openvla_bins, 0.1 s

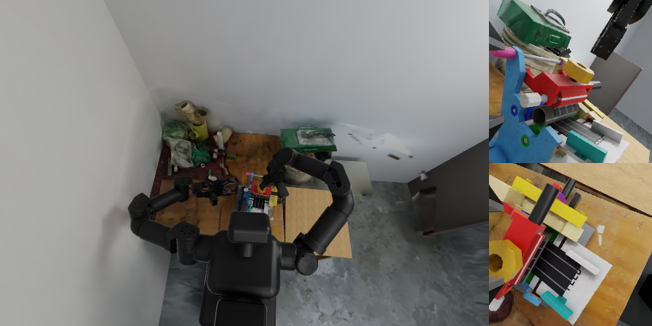R 131 134 1215, -12 49 86, -92 26 -28, 64. L -65 140 1279, 93 -6 37, -13 88 46, 63. Camera 1424, 2 -47 -88

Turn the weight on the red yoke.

123 128 128 129 129 124 153 128 128 128 128 128 128 152
